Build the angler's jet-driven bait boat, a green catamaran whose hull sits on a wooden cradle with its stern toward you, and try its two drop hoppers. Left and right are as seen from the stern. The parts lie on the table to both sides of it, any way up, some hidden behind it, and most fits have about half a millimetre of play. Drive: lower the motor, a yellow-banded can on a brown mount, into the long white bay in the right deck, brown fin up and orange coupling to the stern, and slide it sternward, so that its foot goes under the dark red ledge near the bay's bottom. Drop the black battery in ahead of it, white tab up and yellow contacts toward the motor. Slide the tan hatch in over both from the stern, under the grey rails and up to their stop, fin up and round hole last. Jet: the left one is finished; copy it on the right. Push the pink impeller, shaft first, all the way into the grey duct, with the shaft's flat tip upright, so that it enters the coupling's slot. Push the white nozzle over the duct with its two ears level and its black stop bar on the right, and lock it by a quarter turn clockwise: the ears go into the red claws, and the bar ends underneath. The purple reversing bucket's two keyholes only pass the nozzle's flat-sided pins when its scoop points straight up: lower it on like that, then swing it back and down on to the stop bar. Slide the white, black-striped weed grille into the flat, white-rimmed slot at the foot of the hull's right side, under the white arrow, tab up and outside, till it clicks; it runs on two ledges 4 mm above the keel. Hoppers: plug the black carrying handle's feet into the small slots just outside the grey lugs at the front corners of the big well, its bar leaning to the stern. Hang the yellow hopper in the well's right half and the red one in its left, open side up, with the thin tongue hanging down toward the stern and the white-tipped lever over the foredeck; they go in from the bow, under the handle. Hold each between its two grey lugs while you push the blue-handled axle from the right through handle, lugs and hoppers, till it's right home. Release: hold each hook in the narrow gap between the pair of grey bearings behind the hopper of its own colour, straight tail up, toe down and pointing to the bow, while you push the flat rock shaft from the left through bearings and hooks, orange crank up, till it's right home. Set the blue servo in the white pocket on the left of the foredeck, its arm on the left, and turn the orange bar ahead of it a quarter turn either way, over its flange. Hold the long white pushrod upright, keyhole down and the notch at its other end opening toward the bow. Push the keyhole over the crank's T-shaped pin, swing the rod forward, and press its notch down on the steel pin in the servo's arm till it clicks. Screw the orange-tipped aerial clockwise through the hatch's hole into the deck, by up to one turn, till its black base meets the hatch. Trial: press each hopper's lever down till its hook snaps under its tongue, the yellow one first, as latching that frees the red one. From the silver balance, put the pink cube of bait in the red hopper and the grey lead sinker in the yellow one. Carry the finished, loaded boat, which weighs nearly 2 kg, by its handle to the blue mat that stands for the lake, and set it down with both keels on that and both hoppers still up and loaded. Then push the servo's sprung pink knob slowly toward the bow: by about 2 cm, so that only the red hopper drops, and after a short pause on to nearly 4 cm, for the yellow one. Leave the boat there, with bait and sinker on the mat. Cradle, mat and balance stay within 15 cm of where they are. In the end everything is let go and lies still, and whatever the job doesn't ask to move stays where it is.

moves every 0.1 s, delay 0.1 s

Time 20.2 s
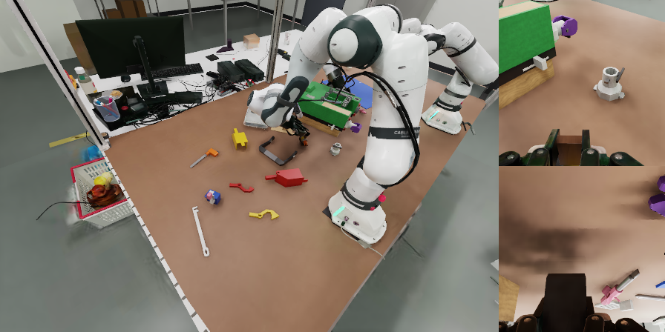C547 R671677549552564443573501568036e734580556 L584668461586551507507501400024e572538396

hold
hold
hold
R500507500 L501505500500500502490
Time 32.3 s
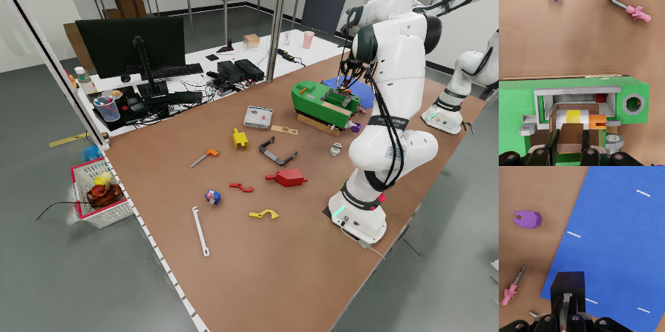C547 R700631588500600500557500582008e801521542 L643632533503600495579495439025e608547422

L498492511505497503490
L498491511505497503490
L498491511505497503490
L499492509505497503490
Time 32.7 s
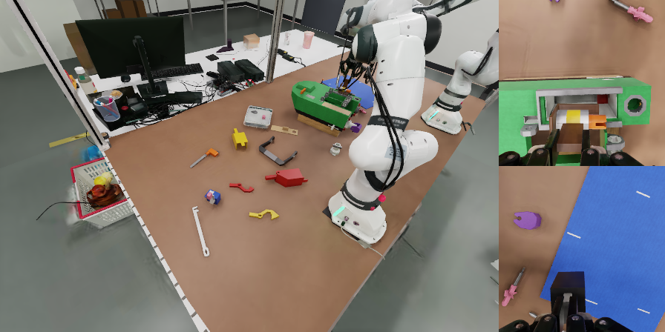C547 R699631588500600500557500582008e801521542 L643632534502600496580496439025e608547422

L500494506503498502490
L499496502
L498498500
L498499499
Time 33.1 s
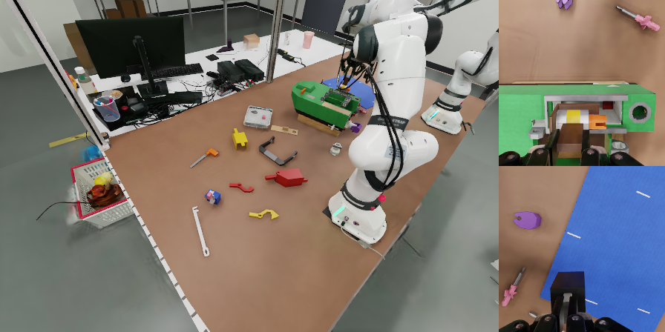C547 R699631588500600500557500582008e800521542 L643631536500600500581500441025e609547422

L498499498
L499499498
L500499498
L500500498
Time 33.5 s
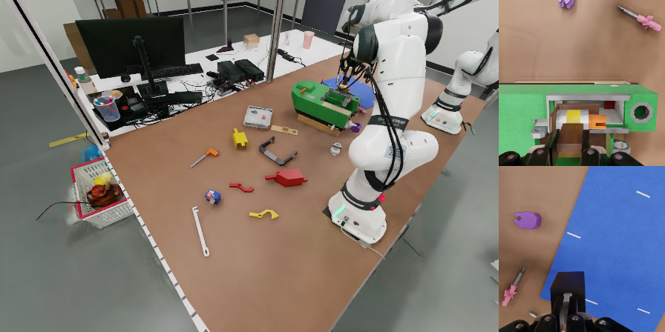C547 R699631588500600500557500582008e800521542 L642630536500600500581500441025e609547422

L500500498
L500501498
L500501498
L500501498
L501504497
L502506497501500500490
L502507497
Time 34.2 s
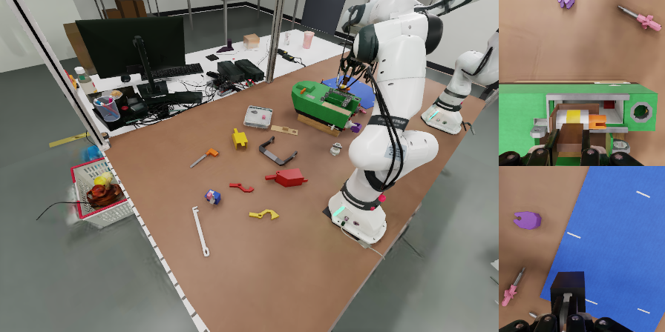C547 R699631588500600500557500582008e800521542 L643631536500600500581500441025e609547422

L501508498
L500508498
L499506499
L499503500
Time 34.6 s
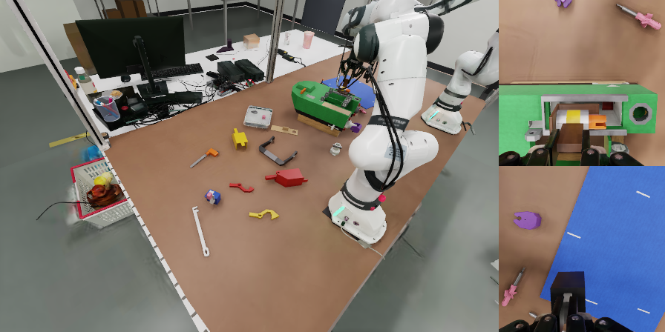C547 R699631588500600500557500582008e800521542 L643633535500600500581500441025e609547422

hold
hold
L499500501
L499500502
L499501501
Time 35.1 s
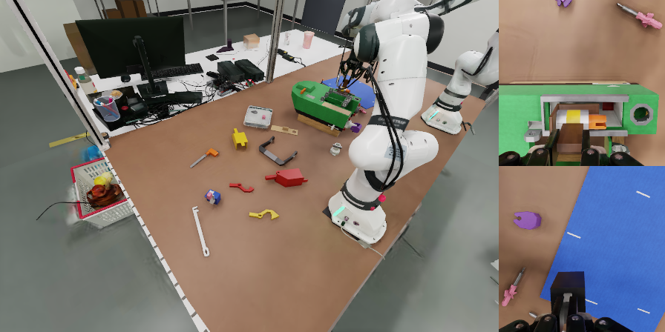C547 R699631588500600500557500582008e800521542 L643634535500600500581500441025e609547421

L499500501
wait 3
L499497500
L499493500
L499496500
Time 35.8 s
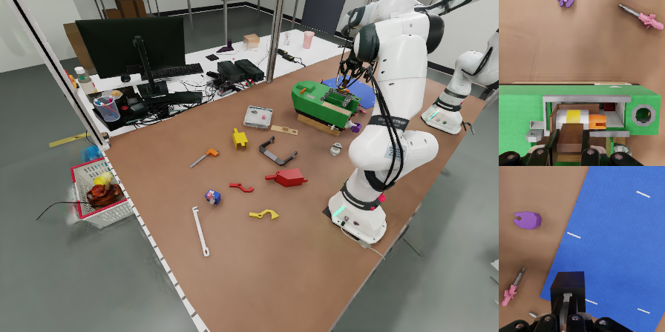C547 R699631588500600500557500582008e800521542 L643633536500600501581501441025e609546421

L500500500
L501505499
L502509499
L502511499
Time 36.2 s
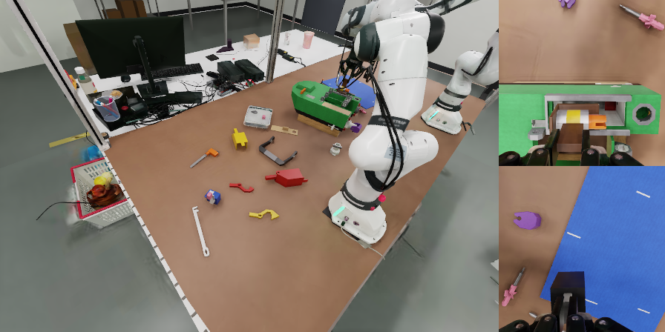C547 R699631588500600500557500582008e800521542 L642633535500600501581501441025e609546421

L501512500
L501512501
L501512501
L501509501
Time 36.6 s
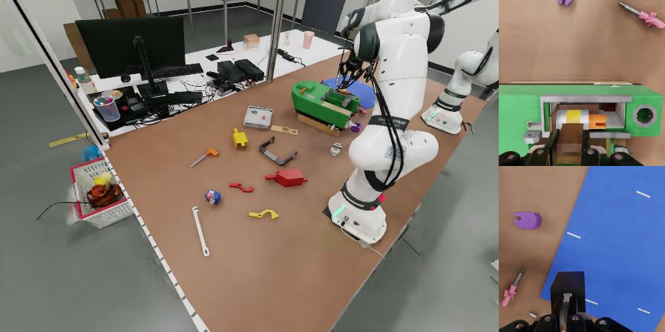C547 R699631588500600500557500582008e800521542 L643636535500600501581501441025e609546421

L501508501
L500506501
L500505501
L500505501
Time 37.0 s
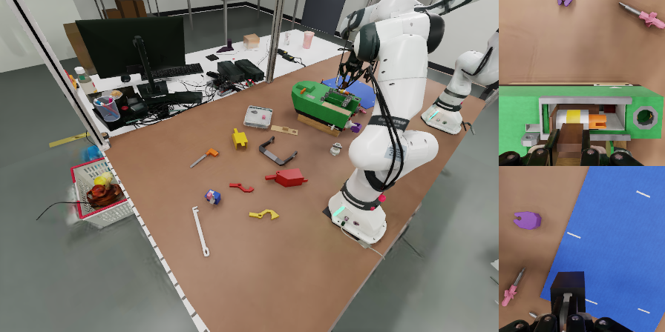C547 R699631588500600500557500582008e800521542 L643637535500600502581501441025e609546421

L500505501
L500504501
L500504501
L500503501
L500502501
hold
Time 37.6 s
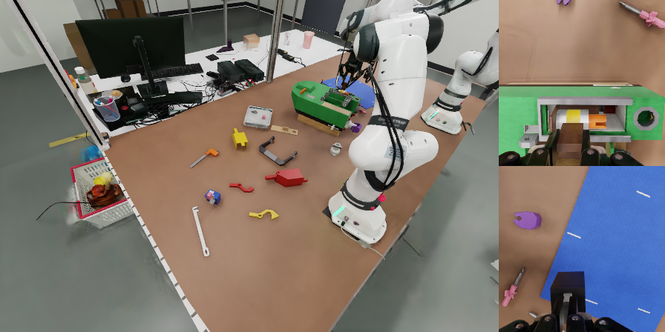C547 R699631588500600500557500582008e800521542 L643638535500600501581501441025e609547421

hold
L500498502
L500498502
L500498501
L501498501
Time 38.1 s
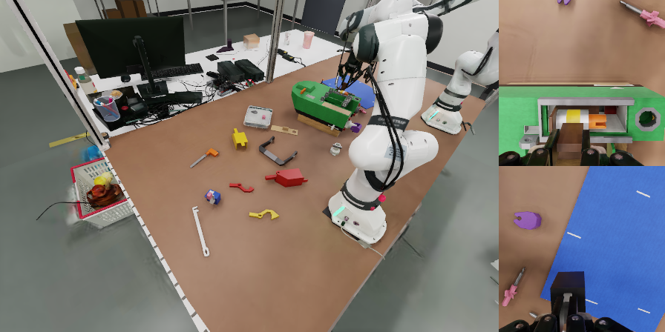C547 R699631588500600500557500582008e800521542 L643638535500600501581501441025e609547422

L502498500
L502498500
L502499500
hold
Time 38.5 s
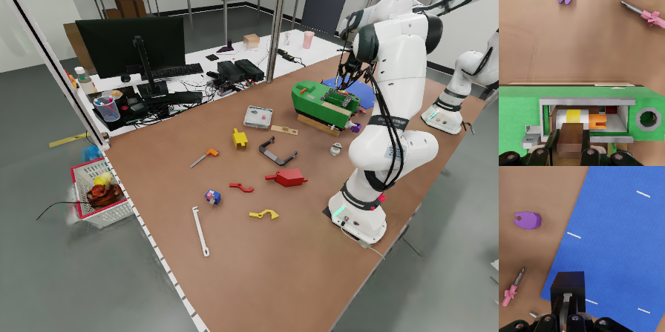C547 R699631588500600500557500582008e800521542 L643638535500600501581501441025e609547422

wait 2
L501508500
L501516500
L500525501
L500531501
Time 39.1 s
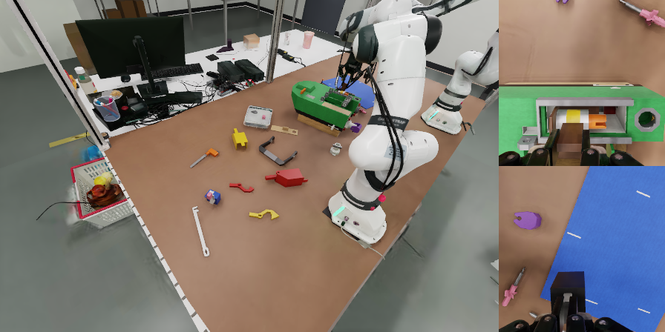C547 R699631588500600500557500582008e800521542 L643640535500600500581500441025e609548423

L499530502
L499527501
L499521501
L499516500
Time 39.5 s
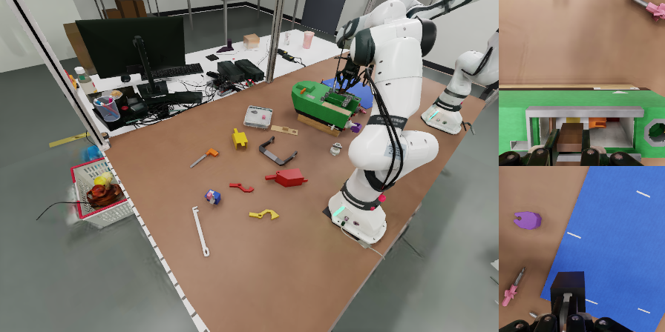C547 R699631588500600500557500582008e800521542 L643648535500600499581499441025e609551425

L500513500
L500512500
L500510500
L499510500
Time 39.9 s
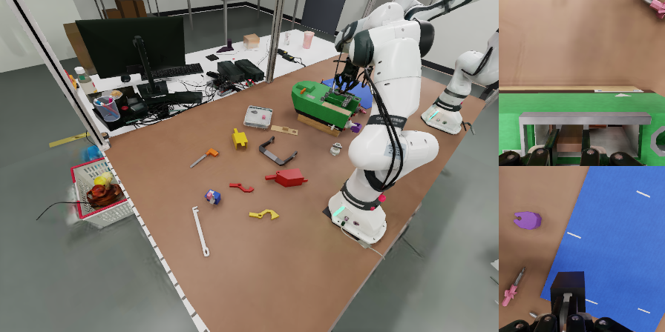C547 R699631588500600500557500582008e800521542 L643652535500600498581499441025e609552426

L499511500
L499509500
L499507500
L499504500
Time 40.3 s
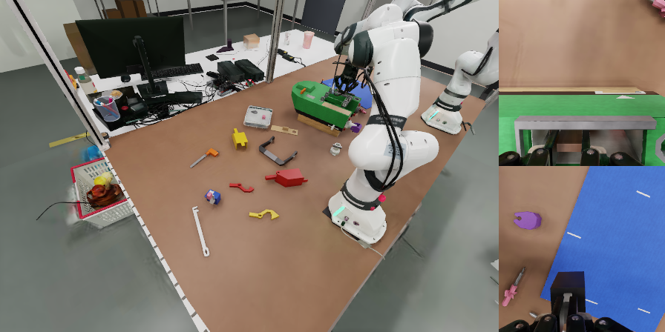C547 R699631588500600500557500582008e800521542 L643654535500600499581499441025e609552426

L499502500
hold
hold
L503500498
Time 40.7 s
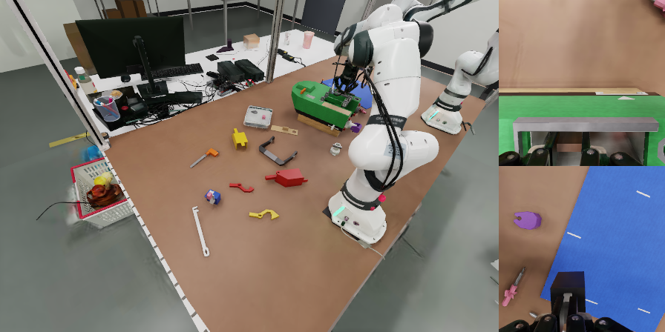C547 R699631588500600500557500582008e800521542 L643655535500600500581500441025e609552426

L506499495
L509499493
L512499490
L513499490
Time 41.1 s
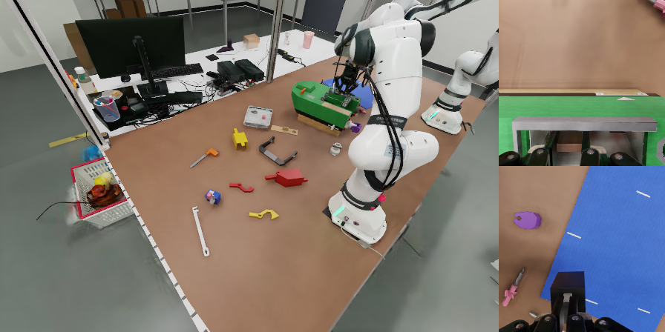C547 R699631588500600500557500582008e800521542 L643655535499600502581501441025e609551425

L514499489
L514499489
L512499490
L512499490
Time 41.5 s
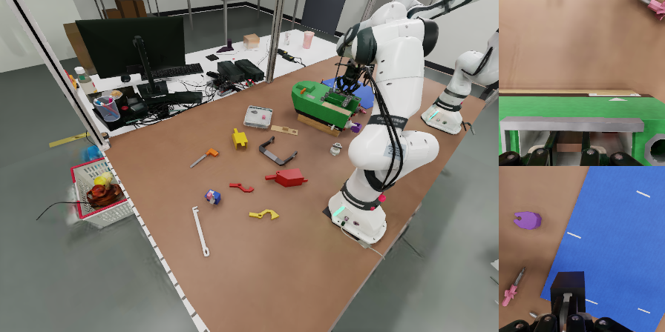C547 R699631588500600500557500582008e800521542 L646655534499600502581502441025e610550424

L513499489
L511499490
L510499491
L508499493
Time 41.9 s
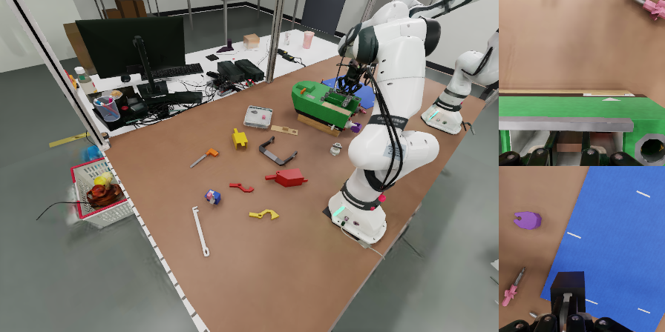C547 R699631588500600500557500582008e800521542 L647655532499600502581502441025e610549424

L507499493
L506499494
L505499495
L504499496
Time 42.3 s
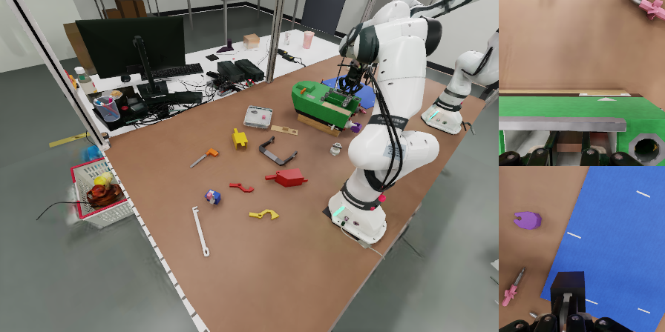C547 R699631588500600500557500582008e800521542 L648655532499600502581502441025e611549423

L502499497
L501499497
L501499497
L501499498
L501499498
L501499498
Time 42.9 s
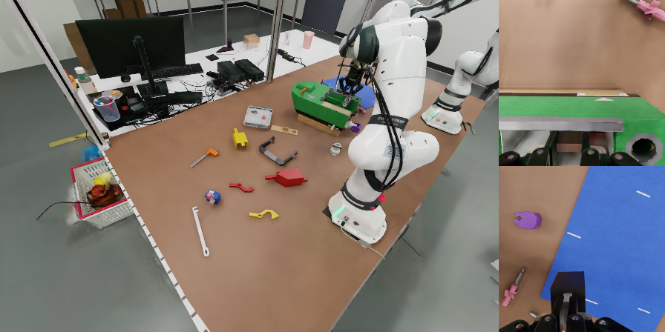C547 R699631588500600500557500582008e801521542 L649655531500600502581501442025e611549423

L501499498
L501499498
L501499498
L501499498
L501499498
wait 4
L501499499499500500514
L501499499499500500508
L501486499499500500508
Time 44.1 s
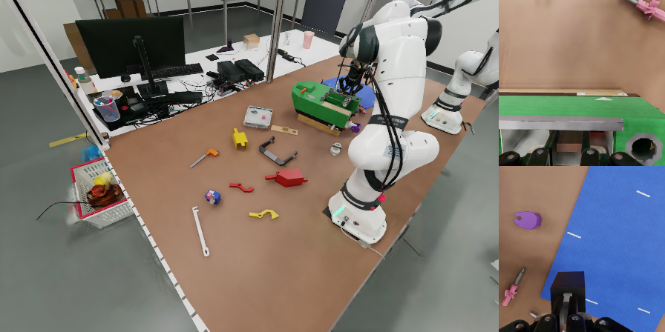C547 R699631588500600500557500582008e801521542 L649655531500600501581500442027e610549423

L498473502
L496461503
L495453503
L487457500502494501500
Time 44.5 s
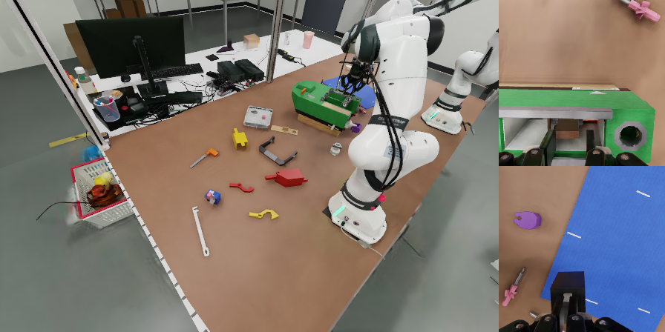C547 R699631588500600500557500582008e801521542 L650648529501600498582499443032e611547422

L475465499503487501500
R489498491 L465478499503482502500
R477496482 L460489497503480502500
R468494476 L460496496503480503500
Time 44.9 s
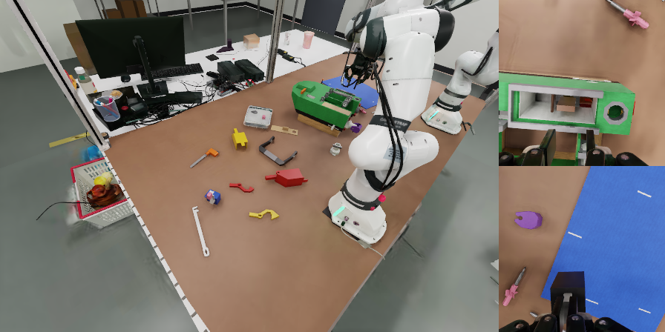C547 R699631587500600500556500583008e800521542 L648636527502600498587497451032e610542417

R461492473 L459498494503480503500
R458493473 L459498494503480503500
R459494475 L460498495504480503500
R458494476500502497492 L458499495504480503500
